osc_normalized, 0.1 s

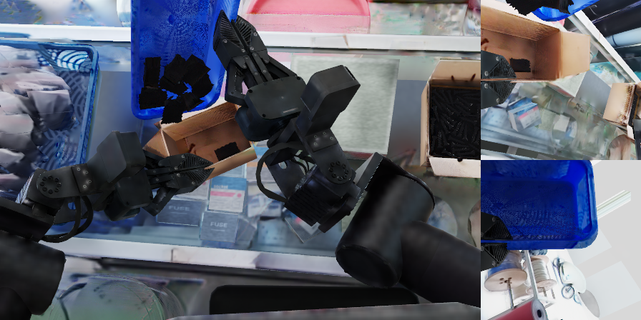R 469 108 211, 87 48 -8, 39 -79 -48, 2. L 306 161 64, 29 -65 -70, -92 -40 0, 2. Camera 152 -4 860, 21 13 -97, 3 -99 -13

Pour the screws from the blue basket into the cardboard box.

[-0.010, -0.004, -0.019, 0.068, 0.020, -0.029, 1.00, 0.000, 0.000, 0.000, 0.000, 0.000, 0.000, 1.00]
